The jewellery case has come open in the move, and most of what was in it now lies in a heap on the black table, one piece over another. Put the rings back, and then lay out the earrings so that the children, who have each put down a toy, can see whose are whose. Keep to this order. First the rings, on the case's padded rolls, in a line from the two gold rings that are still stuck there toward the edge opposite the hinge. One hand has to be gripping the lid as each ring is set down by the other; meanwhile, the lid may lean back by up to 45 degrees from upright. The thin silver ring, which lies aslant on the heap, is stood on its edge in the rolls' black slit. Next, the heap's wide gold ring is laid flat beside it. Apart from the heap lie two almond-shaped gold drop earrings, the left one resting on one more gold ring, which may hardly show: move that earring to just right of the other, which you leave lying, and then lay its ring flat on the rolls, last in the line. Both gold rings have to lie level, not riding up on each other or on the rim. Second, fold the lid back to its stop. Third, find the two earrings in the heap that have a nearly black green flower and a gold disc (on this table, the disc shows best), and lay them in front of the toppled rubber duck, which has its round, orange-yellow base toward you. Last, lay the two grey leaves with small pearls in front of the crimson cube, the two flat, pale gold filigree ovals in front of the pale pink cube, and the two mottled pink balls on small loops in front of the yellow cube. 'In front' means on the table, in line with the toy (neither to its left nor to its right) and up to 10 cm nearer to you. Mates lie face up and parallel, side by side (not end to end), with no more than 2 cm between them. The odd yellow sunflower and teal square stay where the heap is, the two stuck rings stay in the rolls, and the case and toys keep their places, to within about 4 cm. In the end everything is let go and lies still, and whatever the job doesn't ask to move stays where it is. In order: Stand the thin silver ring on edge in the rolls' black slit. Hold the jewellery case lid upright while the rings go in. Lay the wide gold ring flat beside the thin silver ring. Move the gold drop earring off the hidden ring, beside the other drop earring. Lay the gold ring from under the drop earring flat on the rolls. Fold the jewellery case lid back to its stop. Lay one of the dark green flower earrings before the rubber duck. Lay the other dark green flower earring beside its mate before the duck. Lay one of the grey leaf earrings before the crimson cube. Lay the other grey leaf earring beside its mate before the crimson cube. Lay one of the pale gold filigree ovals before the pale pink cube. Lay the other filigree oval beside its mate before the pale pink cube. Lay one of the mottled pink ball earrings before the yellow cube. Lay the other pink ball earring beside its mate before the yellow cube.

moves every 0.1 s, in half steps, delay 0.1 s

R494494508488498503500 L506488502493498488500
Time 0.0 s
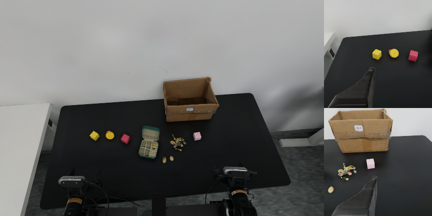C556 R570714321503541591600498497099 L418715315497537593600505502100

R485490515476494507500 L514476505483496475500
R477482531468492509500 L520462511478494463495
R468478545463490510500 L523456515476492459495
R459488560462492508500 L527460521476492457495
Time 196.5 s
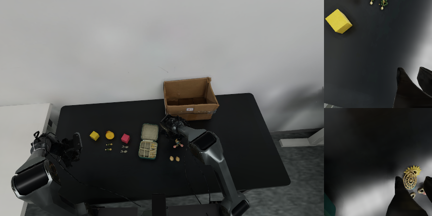C556 R520760370526596507593477473034 L394739335520598507539499408022

R508520490
R509518488
R507516488496500496495
R507516488496500496495
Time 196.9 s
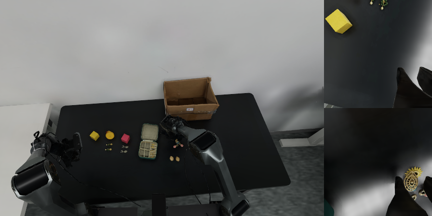C556 R520761370526596507593477473034 L394739335520598507539499408022

R506514490496500498494
R504512490496500498494
R502508494498500498494
R500504496498500500494
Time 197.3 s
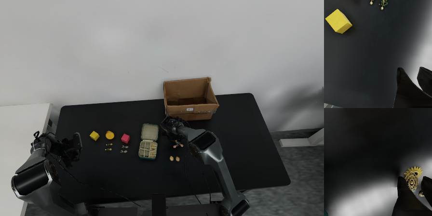C556 R521763369527596505593476473026 L394739335520598507539499408022

R500502498498500500494
R498500498500500500494
R500500498500500500494
R498500498500500500494
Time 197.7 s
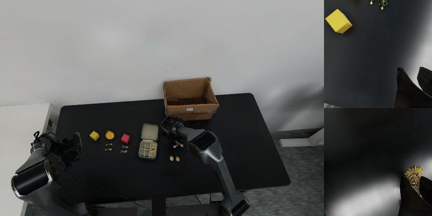C556 R521763369527596505593475473019 L394739335520598507539499408022

R500498500500500500495
R500498500500500500495
R500500500500500500507
R498500500
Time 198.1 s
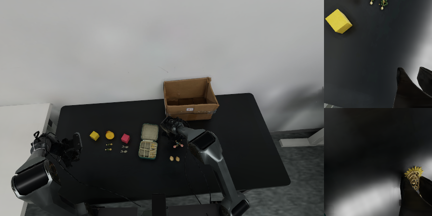C556 R521763369527596505593475473018 L394739335520598507539499408022

R498500500
R500498500
R500488500
R500478500
R504458498500502500500
R506438496500506502500
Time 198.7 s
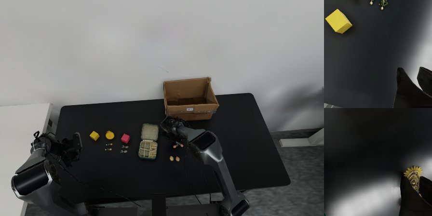C556 R521762369527596505593475473018 L394739335520598507539499408022

R518444491504522502500
R531458483504534504500
R541476480506544504500
R545484478506548504500
